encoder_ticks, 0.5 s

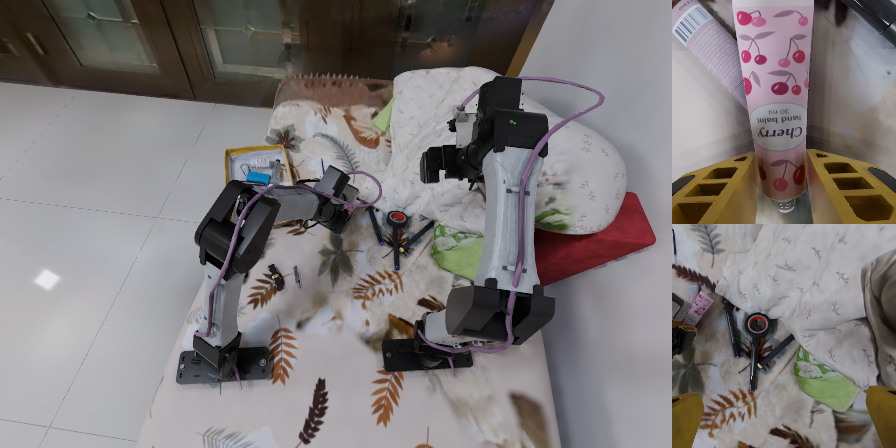R joints -12 78 98 -82 -6 -10, 283 -275 317, 48 0 -88, -1 -100 0, 94. L joints -36 118 73 -18 1 1, 375 -49 17, 35 -29 -89, -61 -79 1, 26. Camera -179 -8 868, 54 -3 -84, -5 -100 0
1908,2937,3168,1111,1985,1931,94,1636,3388,2874,1846,2062,2057,26

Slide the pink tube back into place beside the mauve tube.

1908,2937,3168,1111,1985,1931,94,1635,3378,2853,1890,2049,2040,23
